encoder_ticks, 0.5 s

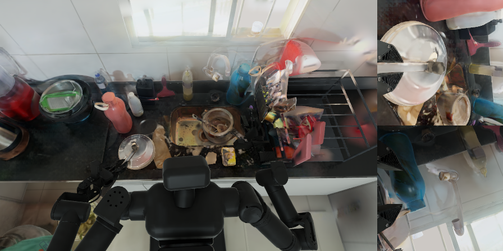R joints 41 -41 -32 -152 21 21 18, 447 -315 268, 98 17 -10, 15 -32 94, 56. L joints -88 150 -117 -150 54 11 -30, 239 314 121, 70 -48 -52, -52 -85 9, 17. Camera -101 -14 1185, 46 -1 -89, -2 -100 0
2513,1583,1681,324,2285,2292,2250,56,1042,3749,720,345,2666,2177,1708,17

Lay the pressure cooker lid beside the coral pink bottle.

2513,1583,1681,324,2285,2292,2250,56,1024,3711,713,344,2690,2192,1735,0
